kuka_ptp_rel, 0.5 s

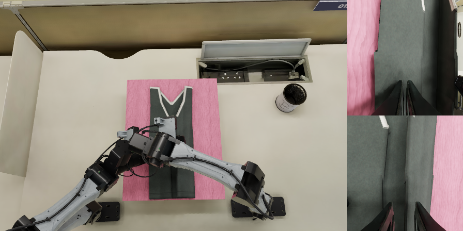R joints 66 115 110 -87 26 60, 219 -2 177, 38 -21 -90, 6 -97 25, 24. L joints -41 60 28 -4 12 -62, 215 73 129, 45 -68 -58, 4 -64 77, 6. Camera 9 8 1126, 31 -1 -95, -3 -100 0

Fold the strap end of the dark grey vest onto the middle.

R: PTP_REL {A1 -0.15, A2 -0.40, A3 -0.23, A4 0.08, A5 -0.21, A6 0.01}
R: GRIP(50.4)
L: PTP_REL {A1 0.01, A2 -0.03, A3 -0.04, A4 0.02, A5 0.02, A6 0.22}
L: GRIP(5.5)
